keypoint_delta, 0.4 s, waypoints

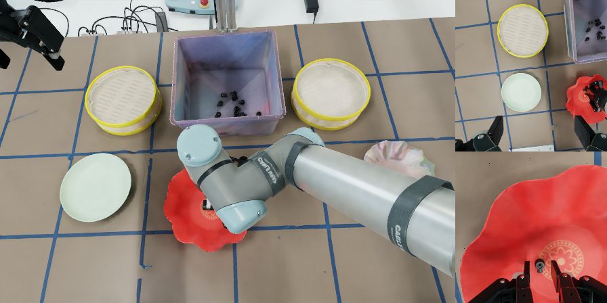R -75 760 221, 0 100 0, -6 0 -100, 32. L -332 363 321, 0 100 0, 100 0 -9, 89. Camera 791, -4 91 41, 100 5 0

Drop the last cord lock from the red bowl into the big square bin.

R501512500500500495500500504 L500500500504500500495500500
